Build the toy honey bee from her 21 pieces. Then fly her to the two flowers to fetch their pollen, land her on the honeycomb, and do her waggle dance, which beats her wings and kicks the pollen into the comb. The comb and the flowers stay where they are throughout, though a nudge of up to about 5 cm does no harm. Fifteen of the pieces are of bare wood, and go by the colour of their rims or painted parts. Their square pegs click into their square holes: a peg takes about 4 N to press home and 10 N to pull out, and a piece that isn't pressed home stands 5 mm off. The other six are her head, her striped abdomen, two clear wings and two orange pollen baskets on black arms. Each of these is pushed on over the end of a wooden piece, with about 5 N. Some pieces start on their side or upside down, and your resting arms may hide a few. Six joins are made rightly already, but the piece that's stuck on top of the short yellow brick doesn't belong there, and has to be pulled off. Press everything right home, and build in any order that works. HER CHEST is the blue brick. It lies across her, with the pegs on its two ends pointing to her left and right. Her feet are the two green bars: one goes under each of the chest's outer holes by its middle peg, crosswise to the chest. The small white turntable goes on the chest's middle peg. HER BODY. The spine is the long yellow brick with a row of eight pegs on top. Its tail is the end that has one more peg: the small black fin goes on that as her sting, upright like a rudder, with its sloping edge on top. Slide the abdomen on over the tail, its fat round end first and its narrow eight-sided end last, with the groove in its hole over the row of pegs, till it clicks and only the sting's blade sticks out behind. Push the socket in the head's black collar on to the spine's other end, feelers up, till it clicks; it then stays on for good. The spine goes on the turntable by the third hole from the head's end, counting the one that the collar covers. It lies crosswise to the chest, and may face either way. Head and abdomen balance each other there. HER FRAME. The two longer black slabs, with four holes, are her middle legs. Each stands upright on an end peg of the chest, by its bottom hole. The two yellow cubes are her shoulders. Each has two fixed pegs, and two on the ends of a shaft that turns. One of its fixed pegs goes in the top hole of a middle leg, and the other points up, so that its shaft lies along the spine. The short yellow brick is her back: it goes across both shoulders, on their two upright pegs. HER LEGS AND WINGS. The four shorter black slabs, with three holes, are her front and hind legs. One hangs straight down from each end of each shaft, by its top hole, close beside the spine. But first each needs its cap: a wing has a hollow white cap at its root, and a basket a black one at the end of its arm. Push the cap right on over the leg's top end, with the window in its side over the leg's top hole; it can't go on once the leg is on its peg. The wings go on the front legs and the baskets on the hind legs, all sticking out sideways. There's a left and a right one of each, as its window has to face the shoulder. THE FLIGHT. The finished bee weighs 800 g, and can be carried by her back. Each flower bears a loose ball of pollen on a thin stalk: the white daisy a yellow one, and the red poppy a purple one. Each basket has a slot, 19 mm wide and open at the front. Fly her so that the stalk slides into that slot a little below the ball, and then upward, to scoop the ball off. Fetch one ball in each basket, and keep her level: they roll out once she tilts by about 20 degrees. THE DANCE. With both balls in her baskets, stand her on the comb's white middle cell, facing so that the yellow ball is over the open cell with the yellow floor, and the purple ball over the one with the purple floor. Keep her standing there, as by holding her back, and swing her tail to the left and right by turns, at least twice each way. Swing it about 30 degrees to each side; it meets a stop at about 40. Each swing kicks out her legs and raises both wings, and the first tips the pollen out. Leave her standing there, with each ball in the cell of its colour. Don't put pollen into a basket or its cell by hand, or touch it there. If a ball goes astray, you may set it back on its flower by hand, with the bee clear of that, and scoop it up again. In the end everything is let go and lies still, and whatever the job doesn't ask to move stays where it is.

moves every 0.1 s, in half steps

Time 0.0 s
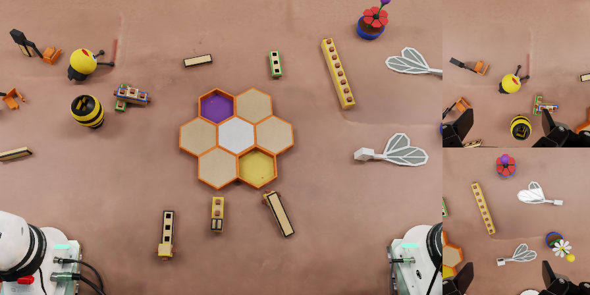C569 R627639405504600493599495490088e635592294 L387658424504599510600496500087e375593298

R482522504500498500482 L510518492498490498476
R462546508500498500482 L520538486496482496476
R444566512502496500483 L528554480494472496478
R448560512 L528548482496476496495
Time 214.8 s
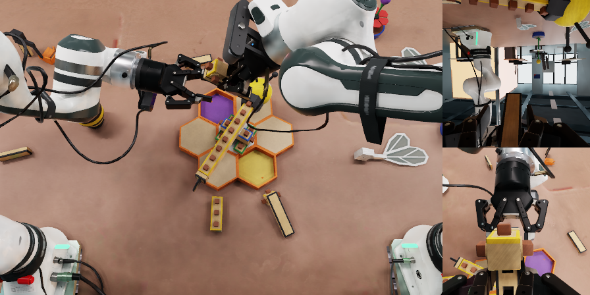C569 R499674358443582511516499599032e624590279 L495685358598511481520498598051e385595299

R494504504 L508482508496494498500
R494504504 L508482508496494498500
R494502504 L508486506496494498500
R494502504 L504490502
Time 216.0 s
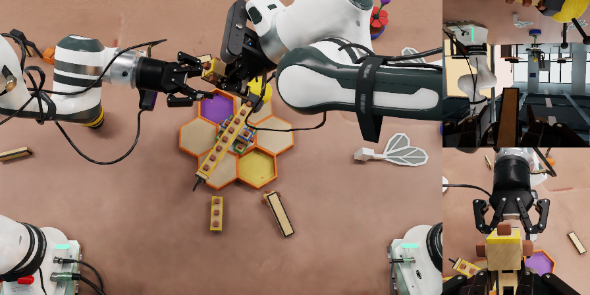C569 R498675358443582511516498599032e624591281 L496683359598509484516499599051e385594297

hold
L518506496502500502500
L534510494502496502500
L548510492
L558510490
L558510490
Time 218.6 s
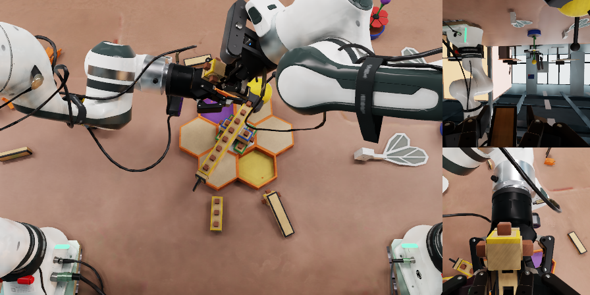C569 R498675358443582510516498599032e624591280 L513686357598511485515499599051e391597303

L496494496
L496494494
L496494496
L496494496
L496494496
L496494496
L496494496
L496496496
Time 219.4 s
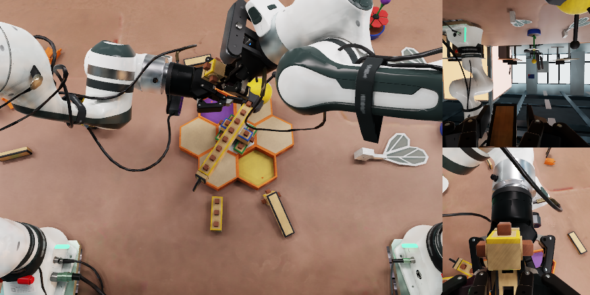C569 R498675358443582510516498599032e624591280 L513685357598510485515498599051e390597302

L496500496
L496502494
L496504494
L496502496
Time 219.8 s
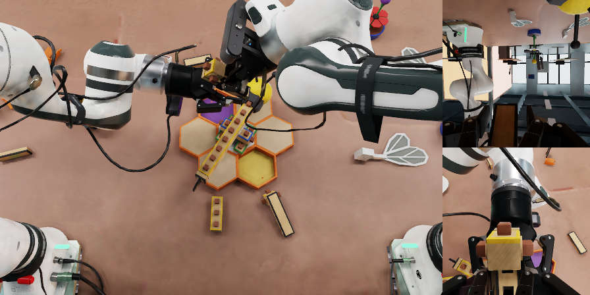C569 R498675358443582510516498599032e624591280 L513685357598511485515498599051e390597302

hold
hold
L500498500498500500460
L500498500498500500460
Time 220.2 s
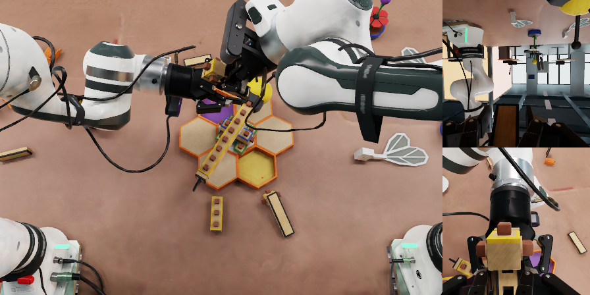C569 R498675358443582510516498599032e624591280 L512685356598511485515498599041e390596301

L500498500498500500460
L500498502498500500468
L500498502500500500468
L500498502500500500468
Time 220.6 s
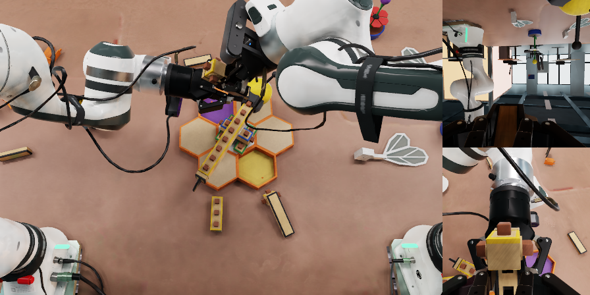C569 R498675358443582510516498599032e624591280 L512685356598511485515498599031e390596301

hold
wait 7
R502500500498500500514
R502500500498500500513
R502500500498500500513
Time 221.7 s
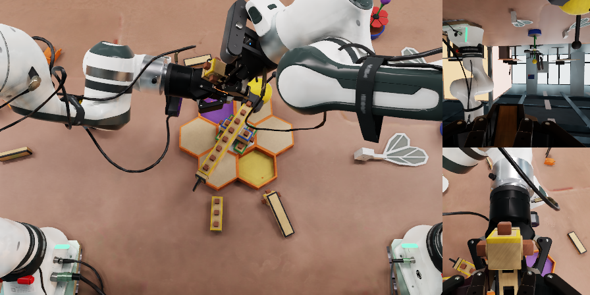C569 R498675358443582510516499599040e624591280 L512685356598511485515499599031e390596301

R502500500500500500508
hold
L502504498
L502504498
L502504498
L502504498
L502504498
L502504498
R508490498 L472504502500500508490
R514480498 L442504506502500516490
R520472496 L418504508504500524490
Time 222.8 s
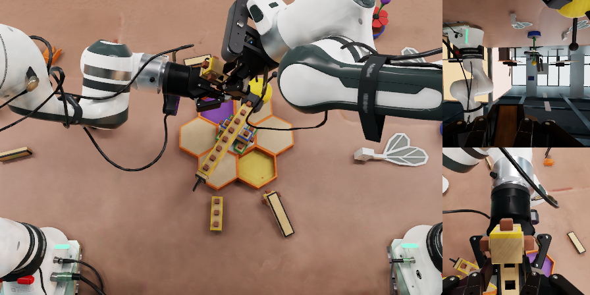C569 R499673358443582511516498599044e624590280 L510686357598513485515499599031e389596300

R526466494 L396500510504500528490
R530466492 L388496508504500532490
R532468492 L390496504504500530490
R532478492 L390498502506498532490
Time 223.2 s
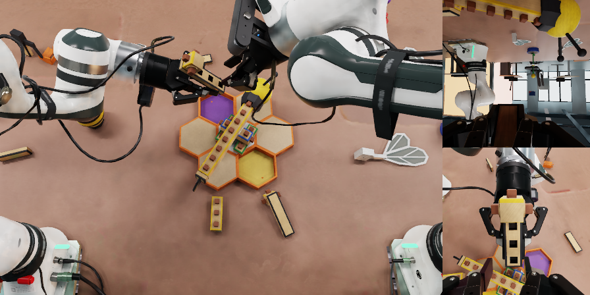C569 R502667358443582511516498599044e627590276 L496685360595526485516499599031e385593292

R532488492498502498500 L390502502506498532490
R532498490 L394504502504498530490
R532528490496508494500 L392502504504498530490
R532556488494512490500 L392502506504498530490
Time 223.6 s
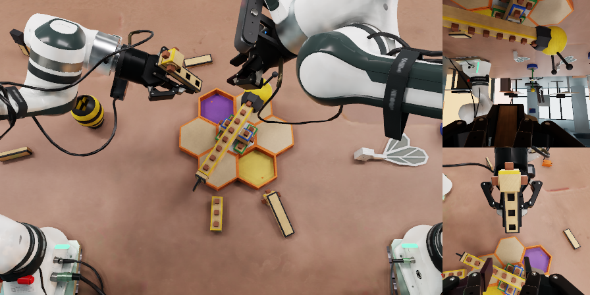C569 R505667357444582510517499599044e629589274 L482685362591539486516499599031e381590283

R530572488494514488500 L396502506504498530490
R528588490496516486500 L424500502504498522490
R524596492498518484500 L454500498502498514490
R518600496498518486500 L476502494502500508490
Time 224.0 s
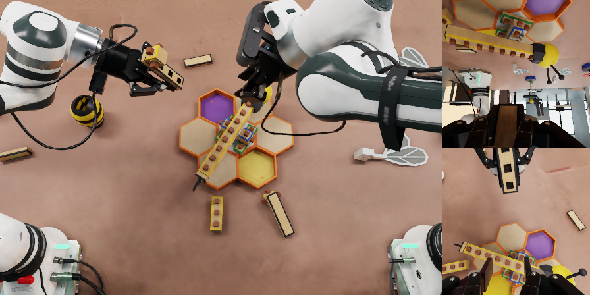C569 R510678354451587511525502597044e629589274 L472685363587547487515499599031e379590278

R514606498498518486519 L484506492
R510610502498518486519 L486508494
R508608504498518486518 L486506496
R506610504498518486506 L488502498
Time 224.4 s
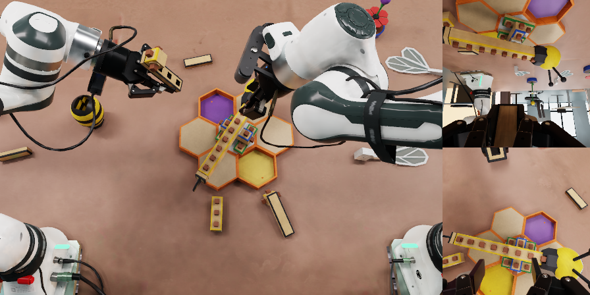C569 R513691353459590513534502594064e626590276 L471686362586549487516499599031e378590277

R506610502496516486500 L490500500
R504608502496516488500 L494498500
R504608500496516488500
R504608500498516488500
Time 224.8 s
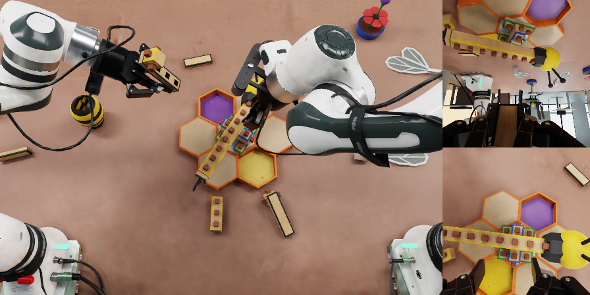C569 R516706352468594513542502591064e622591282 L470686362586550487516499599031e378590276

R502602498498514490500
R496580498498510494500
R494570496498508496500
R494560498498508496500
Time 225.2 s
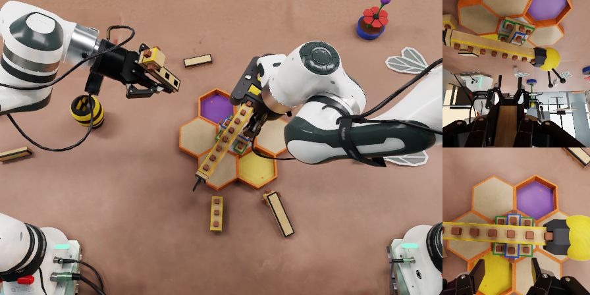C569 R518716352474596513548501588064e618593287 L470686362586550487516499599031e378590276

R494556498500506496500
R494552498500506496500
R492546500
R490542500500504500500
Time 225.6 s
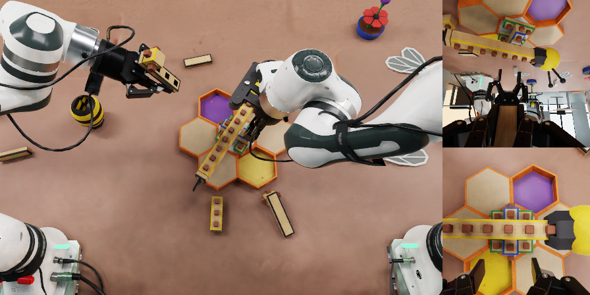C569 R519721351478597513552500586064e617594290 L470686362586550487516499599031e378590276

R490538502
R490538500500502500500
R490538498
R488536498500502500500
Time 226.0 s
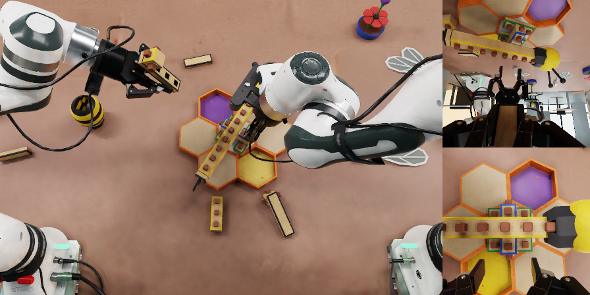C569 R520724351479597513553500585064e616594292 L470686362586550487516499599031e378590276

R486530498
R484526498
R482520498
R482518498
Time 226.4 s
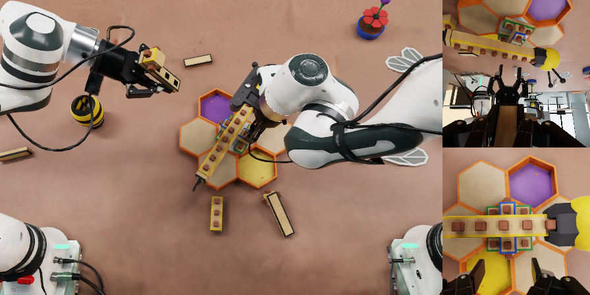C569 R521726351480597513554500584064e615595293 L470686362586550487516499599031e378590276

R482518498
R482518500
R484518498
R490514500
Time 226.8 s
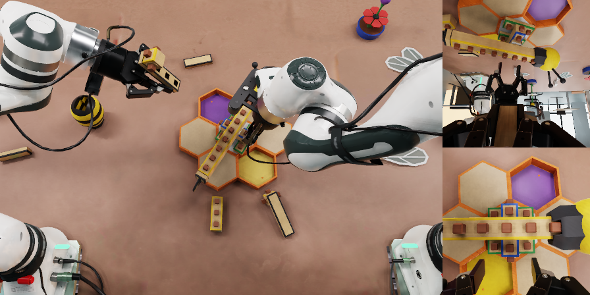C569 R519727351479597513554500584064e614595294 L470686362586550487516499599031e378590276

R492506502
R496500504
R496494504
R498494502
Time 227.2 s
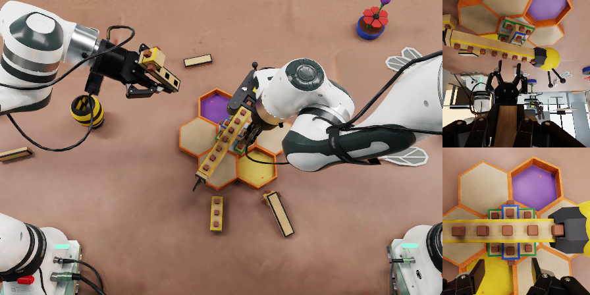C569 R518728351478597513554500584064e613596295 L470686362586550487516499599031e378590276

R500496500
hold
R504500498
R504500498
R504500498
R504500498
R504500498
R504500498
R504500498
R504500498
hold
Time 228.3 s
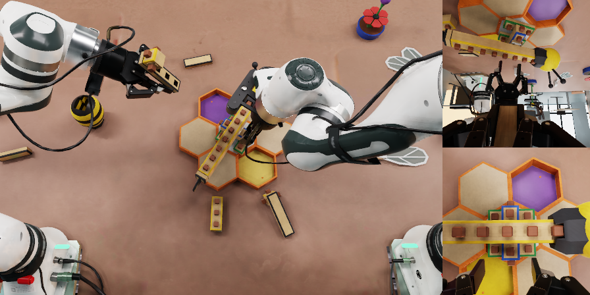C569 R518728351478597513554500584064e613596295 L470686362586550487516499599031e378590276

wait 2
R498514502
R494532504
R492548506
R486558510
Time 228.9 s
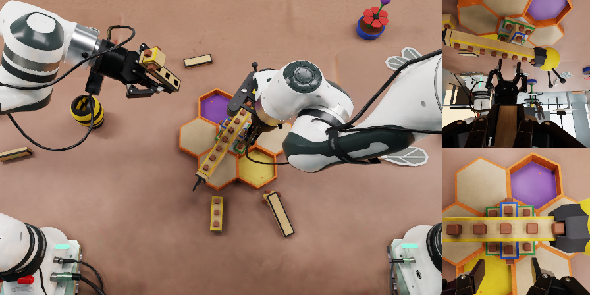C569 R519731351480597513554499584064e612597296 L471686362586550487516499599031e378590276

R482548510
R476544512
R474538512
R474534512
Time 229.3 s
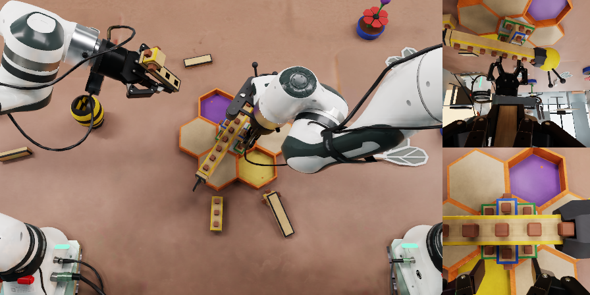C569 R519737352481597513554500584064e609599300 L471686362586550487516499599031e378590276

R476532512
R476528512
R478526512
R478522510
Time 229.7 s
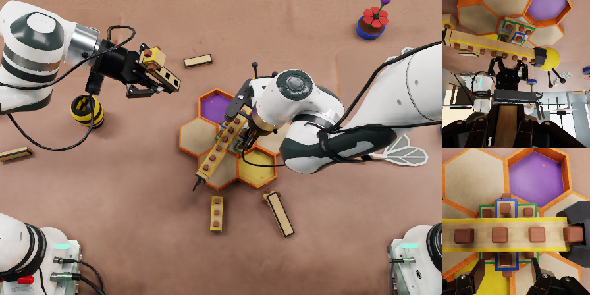C569 R518741352481597513554500584064e607601302 L471686362586550487516499599031e378590276

R478522510
R478524510
R480518510
R482514508
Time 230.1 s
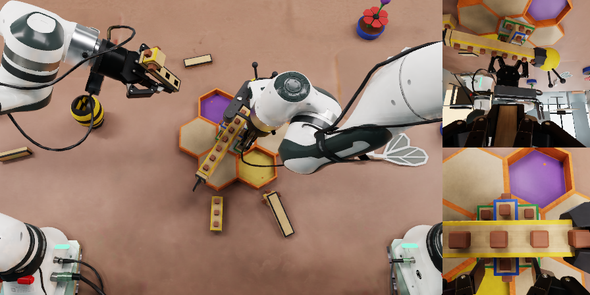C569 R517743353481597513554500584064e606602303 L471686362586550487516499599031e378590276

R484510508
R484506508
R484506508
R484506506
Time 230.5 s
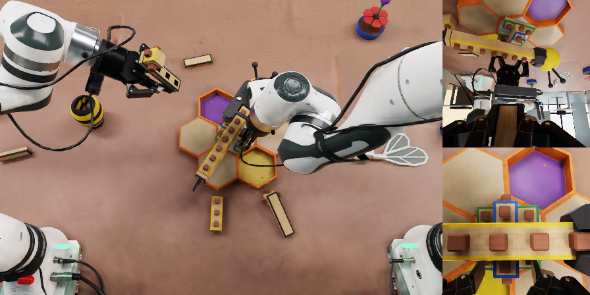C569 R517743353480597513554500584064e605603304 L471686362586550487516499599031e378590276

R488506506
R492506504
R496504502
hold
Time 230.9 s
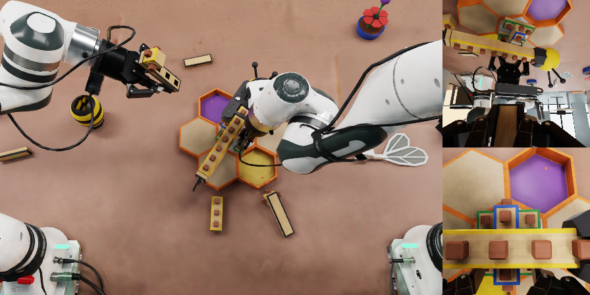C569 R515744354478597513554500584064e604604305 L471686362586550487516499599031e378590276

hold
hold
hold
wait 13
R502498500502498500460
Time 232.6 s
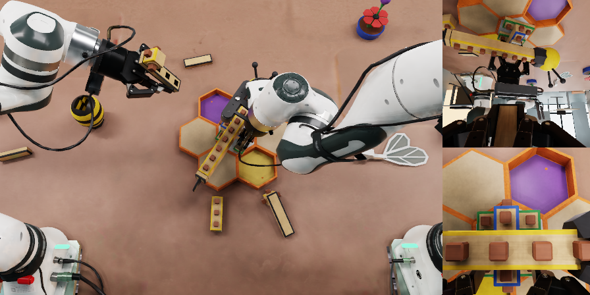C569 R515744354478597513553500585063e604604305 L471686362586550487516499599031e378590276

R502498500502498500460
R502498500500500500460
R502498498500500500460
R502502496500500500467
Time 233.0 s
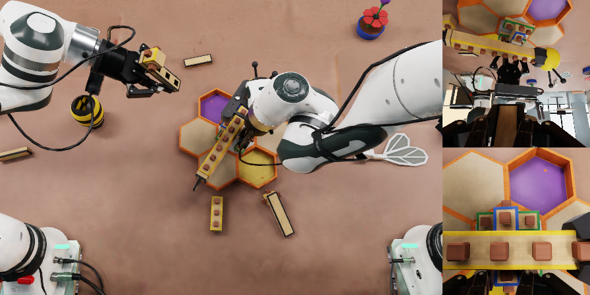C569 R515744354478597514553500585032e604604305 L471686362586550487516499599031e378590276

R502502496500500500468
R502502496500500500468
R502502496
R502502496
R502502496
R502500496
R502500496
R502500496
R502500496
R502500496
R502500496
hold
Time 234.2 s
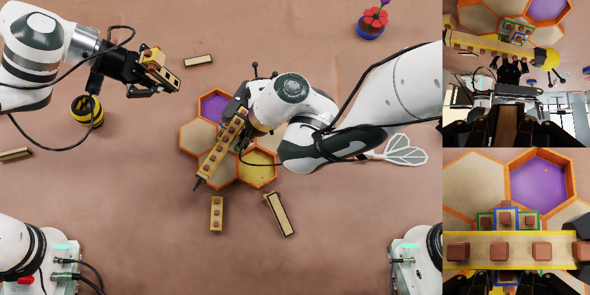C569 R515744354478597514553500585032e604603305 L471686362586550487516499599031e378590276

hold
hold
R502482500500504500490
R500462502500506500490
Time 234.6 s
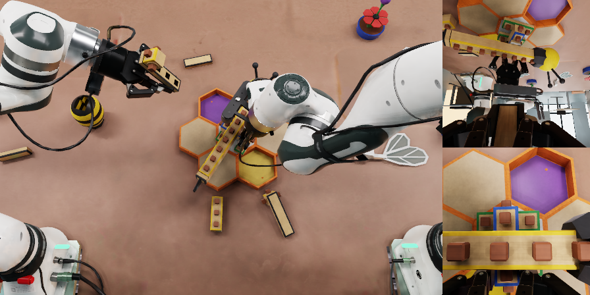C569 R515744353478597514553500585032e604603304 L471686362586550487516499599031e378590276

R498460500500518500490
R494456502500530500490
R488462502502540500490
R486468506504546500490
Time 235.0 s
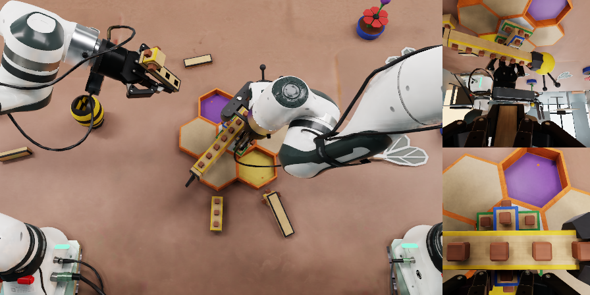C569 R515741351481597516566501575032e604602301 L471686362586550487516499599031e378590276

R486474508504548500490
R486478510502550500490
R486482516502546500490
R484482520504542498490
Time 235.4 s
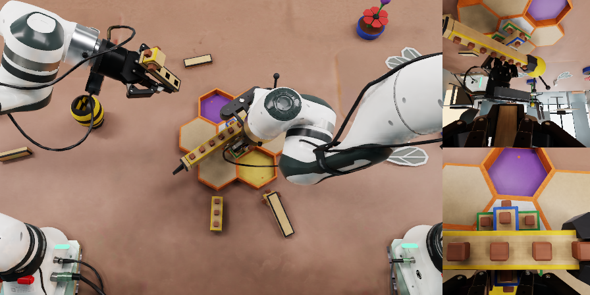C569 R515742348485597520582501557032e602601297 L471686362586550487516499599031e378590276

R482488526504530498490
R480492528504518498490
R480496530504510500490
R480502532504504500490
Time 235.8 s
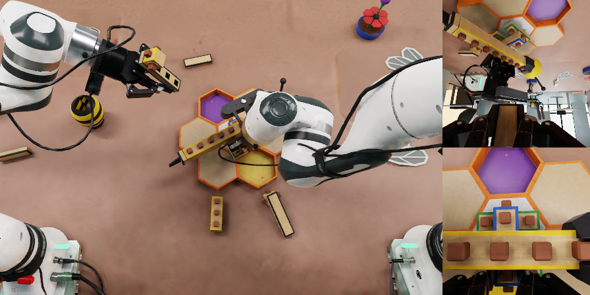C569 R515742348488597521588501548032e602601296 L471686362586550487516499599031e378590276

R480508532
R478514530
R476516528
R474512528
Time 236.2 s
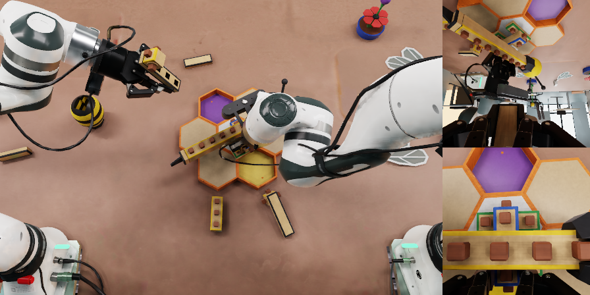C569 R516743348489597521588500547032e601602296 L471686362586550487516499599031e378590276

R470506528
R470504528
R470504528
R472502526
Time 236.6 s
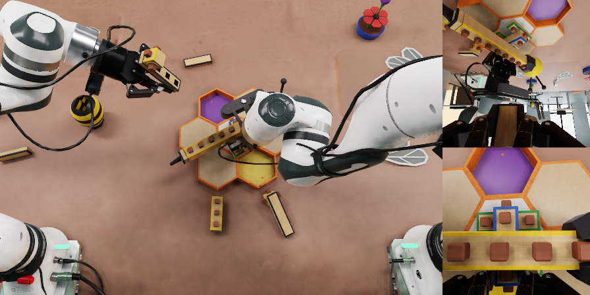C569 R515744349489597522588500547032e600602297 L471686362586550487516499599031e378590276

R476502522
R484502514
R492502506
hold
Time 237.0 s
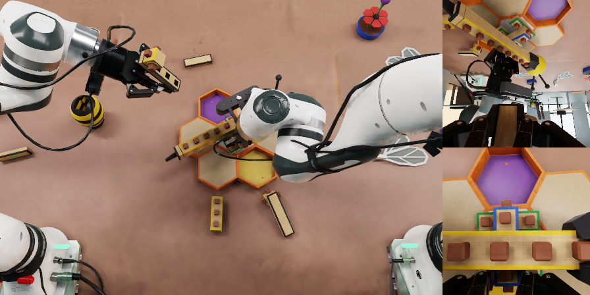C569 R512744352488596523588500547032e598604298 L471686362586550487516499599031e378590276

R504500496
R504500496
R504500496
R504500496
R504500496
R504500496
R504500496
R504500496
R504500496
R504500496
R504500496
R504500496
R504500496
R504500496
R504500496
R504500496
R504500496 L510526510504512506490
R504500496 L520552520508522512490
R504500496 L522558524506524512490
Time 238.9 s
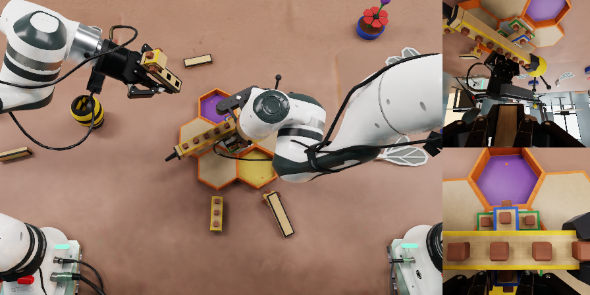C569 R512744352488596523588500547032e598604298 L471688363584552485520496598031e379590279

R504500496 L530576534508532516490
R504500496 L534590540508536518490
R504500496 L528580536508532518490
R504500496 L534584538508534518490
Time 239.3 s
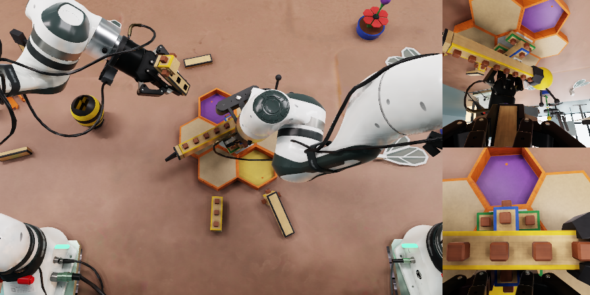C569 R512744352488596523588500547032e598604298 L475696366579557477532494595031e382592291

R504500496 L534586538510536520490
R504500496 L528572532508532516490
R504500496 L532576534508534516490
R504500496 L530584536510536518490
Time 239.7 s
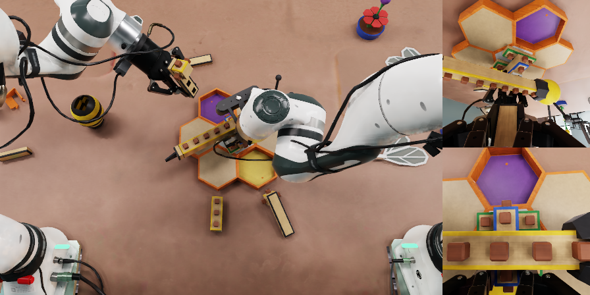C569 R512744352488596523588500547032e598604298 L479707370569565468548493587031e386597305

R504500498 L526574532510530516490
R504500498 L530580536510532518490
L530586538510536520490
L524574534508530518490
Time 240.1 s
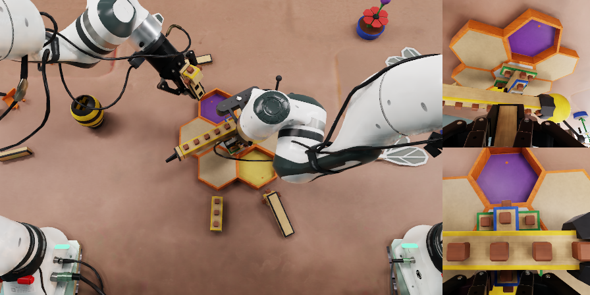C569 R512744351488597523588500547032e598604298 L483717374558572462562491578031e391604315

L528580538508530518490
L528588540508532522490
L520576534508528520490
L524580536508530522490
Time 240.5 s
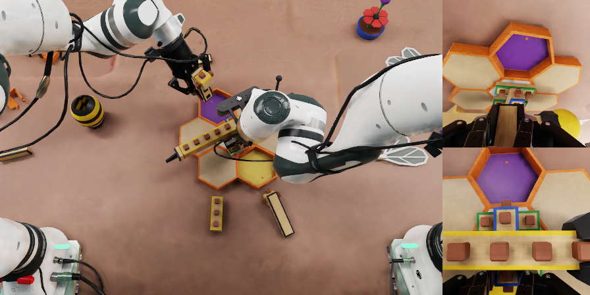C569 R512744351488597523588500547032e598604298 L488727378547578459574491567031e397612324

L522584538508532524490
L514572534506528522490
L520576534506528524490
L518578530506528524490
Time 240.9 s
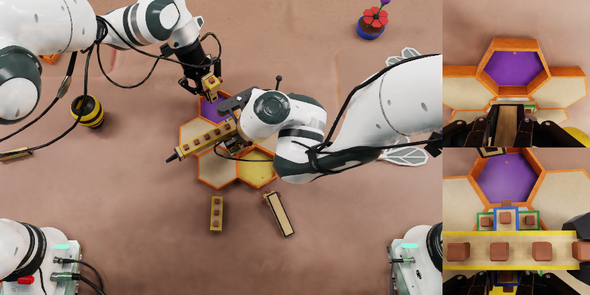C569 R513744351488597523588500547032e598604298 L492735381537582457582493556031e403620330

L512566526504522522490
L516552508504516518490
L512538494502510516490
L506528486502508514490
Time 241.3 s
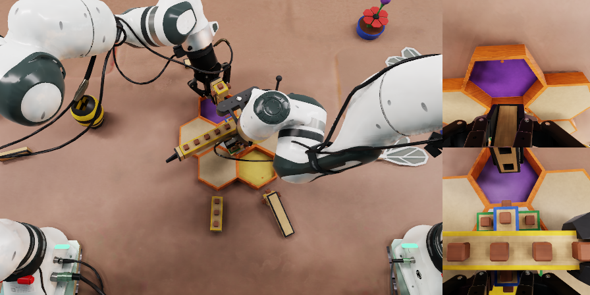C569 R513744351488597523588500548032e598604298 L497743382529585455588495548031e409628333

L500518482502504514490
L496514484502502514490
L492514486502502512490
L490514486502500512490
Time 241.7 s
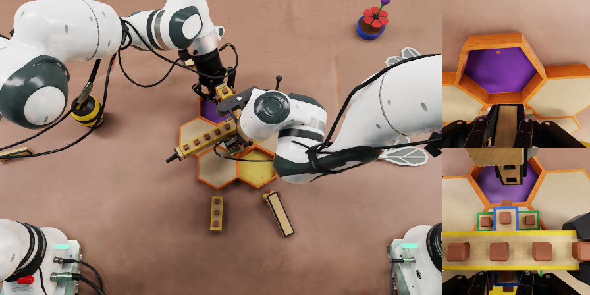C569 R513744351488597523588500548032e598604298 L500743378528585455589496546031e411628332

L488514486502500512490
L488514484502500512490
L488514484502500512490
L486514486502500512490
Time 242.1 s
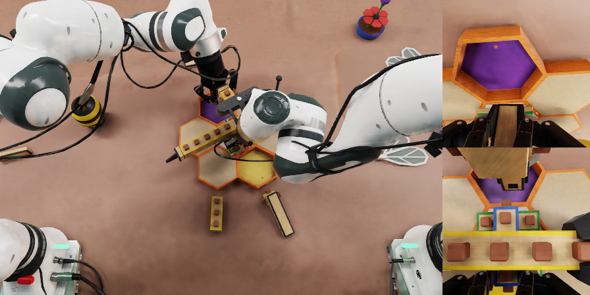C569 R513744351488597523588500548032e598604298 L501743377527585454589496546031e411628331

L482514490502498512490
L480514494502498510490
L478514496502498510490
L478512496502498510490
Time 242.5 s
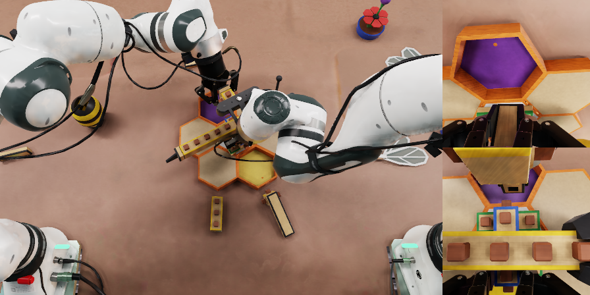C569 R513744351488597523588500547032e598604298 L501743376527585454589497546031e412628331

L478512496502500510490
L480510498504500510490
L484506498502500506490
L490500500
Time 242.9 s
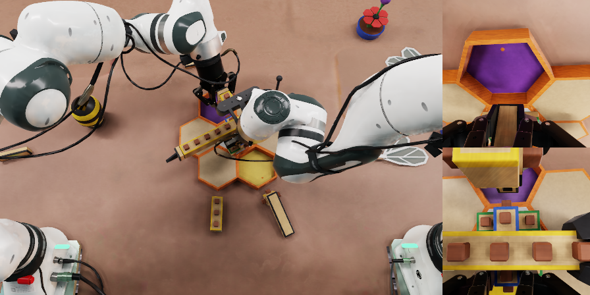C569 R513744351488597523588500547032e599604298 L499745376524586455589500546031e412628331

L494498498
L496496500
L498496500
hold
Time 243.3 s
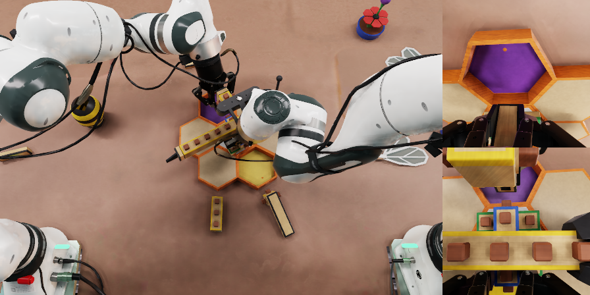C569 R513744351488597523588500547032e599604298 L499745376523586455589500546031e411628331

hold
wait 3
L504502496502498500490
L508502492502494500490
L508502490502494500490
